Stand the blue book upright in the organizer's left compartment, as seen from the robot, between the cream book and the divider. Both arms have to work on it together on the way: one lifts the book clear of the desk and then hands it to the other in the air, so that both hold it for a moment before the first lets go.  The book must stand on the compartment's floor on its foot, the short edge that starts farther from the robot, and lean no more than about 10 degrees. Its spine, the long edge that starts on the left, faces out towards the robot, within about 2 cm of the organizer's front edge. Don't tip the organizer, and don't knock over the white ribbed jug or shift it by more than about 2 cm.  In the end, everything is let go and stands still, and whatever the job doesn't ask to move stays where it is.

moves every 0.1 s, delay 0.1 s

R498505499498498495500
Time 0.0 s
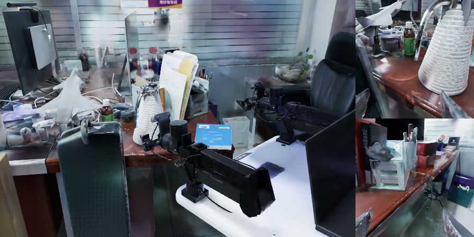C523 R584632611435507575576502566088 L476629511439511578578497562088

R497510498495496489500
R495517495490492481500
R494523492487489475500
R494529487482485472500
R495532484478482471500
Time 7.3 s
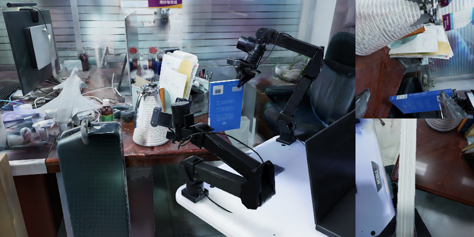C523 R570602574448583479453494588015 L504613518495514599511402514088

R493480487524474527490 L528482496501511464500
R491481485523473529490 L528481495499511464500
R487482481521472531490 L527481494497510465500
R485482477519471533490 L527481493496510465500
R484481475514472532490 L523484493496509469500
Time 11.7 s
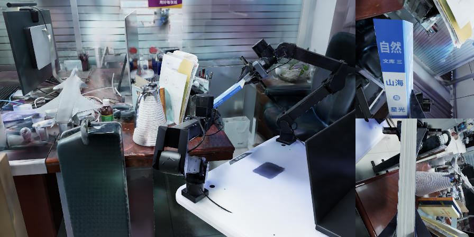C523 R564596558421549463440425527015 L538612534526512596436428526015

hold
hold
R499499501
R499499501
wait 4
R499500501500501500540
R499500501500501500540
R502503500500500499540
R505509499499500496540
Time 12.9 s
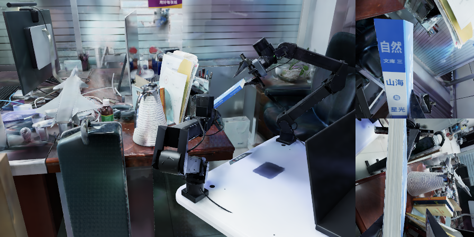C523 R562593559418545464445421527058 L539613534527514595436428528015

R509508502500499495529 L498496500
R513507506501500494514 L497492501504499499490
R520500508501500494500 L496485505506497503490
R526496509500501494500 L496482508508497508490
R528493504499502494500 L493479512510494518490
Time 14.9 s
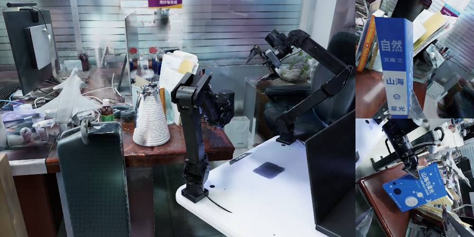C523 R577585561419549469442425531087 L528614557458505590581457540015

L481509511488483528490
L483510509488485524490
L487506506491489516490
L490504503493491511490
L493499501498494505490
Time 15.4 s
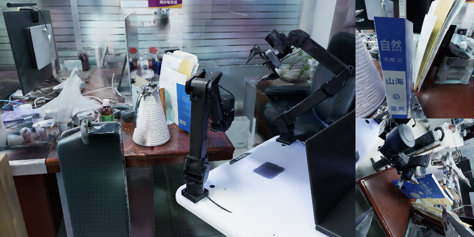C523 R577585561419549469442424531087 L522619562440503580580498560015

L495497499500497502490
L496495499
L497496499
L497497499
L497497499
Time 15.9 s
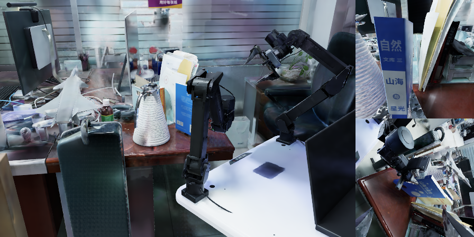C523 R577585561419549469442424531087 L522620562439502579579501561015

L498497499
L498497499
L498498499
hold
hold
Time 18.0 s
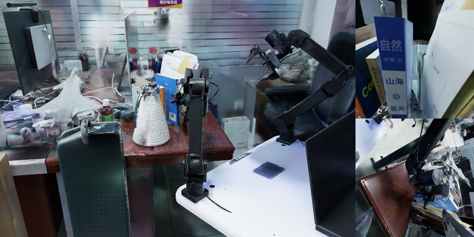C523 R577585561419549469442424531087 L496618596437501578578498563015

L484498524
L486501520
L488503518
L493506512
L497506507
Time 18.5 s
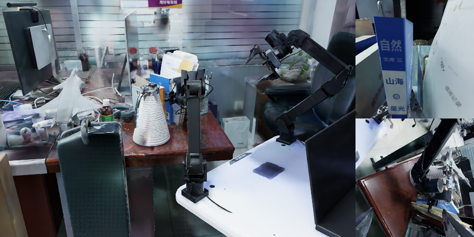C523 R577585561419549469442424531087 L489620605438502578578498562015

L499503504
L500502503
L501502503501501500514
L502502502500501500512
L507502497500501500509
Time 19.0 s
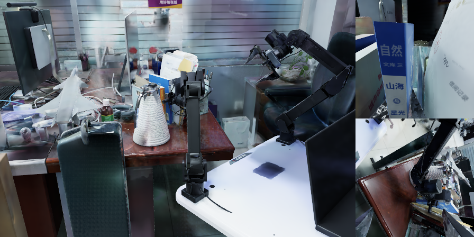C523 R577585561419549469442424531087 L486620605435499576576495564025

L515506493498503501500
L524507482498503501500
L527510473496502500500
L526510469496500500500
L523510469496499500500
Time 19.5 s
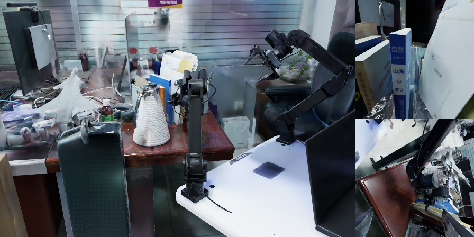C523 R577585561419549469442424531087 L496618596438497578578493562026

L518511476496499501500
L513511482496499501500
L505511490495499501500
L502511496495499501500
L500512499495500501500
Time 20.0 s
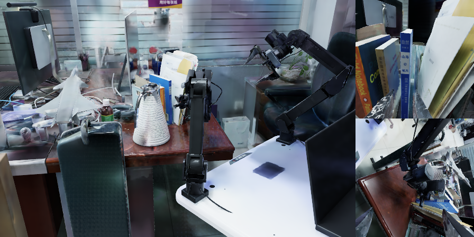C523 R577585561419549469442424531087 L502618589438497578578492562026

L500512499495500501500
L500513499495500501500
L500513499494500501500
L500511500495500501500
L500508500497500501500
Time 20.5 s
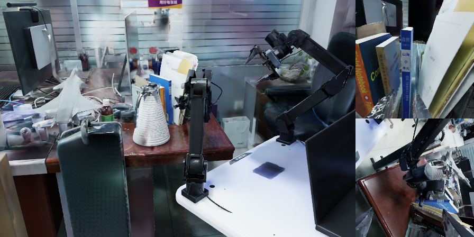C523 R577585561419549469442424531087 L502620589438499578578495562026

L500504500
L500502500
hold
hold
hold
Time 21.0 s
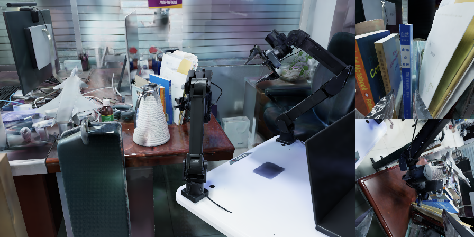C523 R577585561419549469442424531087 L502621589438499578578496562026

hold
hold
hold
hold
hold
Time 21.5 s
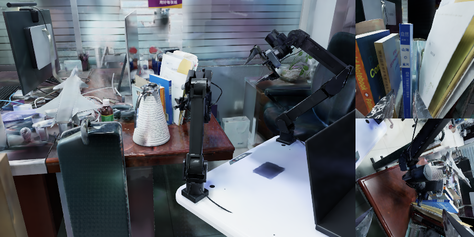C523 R577585561419549469442424531087 L502621589438499578578496562026

hold
hold
hold
hold
hold
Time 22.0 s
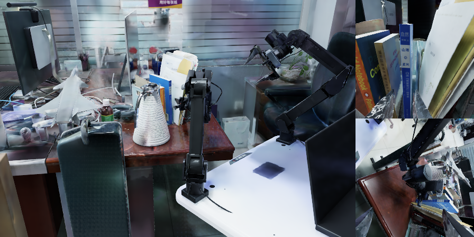C523 R577585561419549469442424531087 L502621589438499578578496562026

done
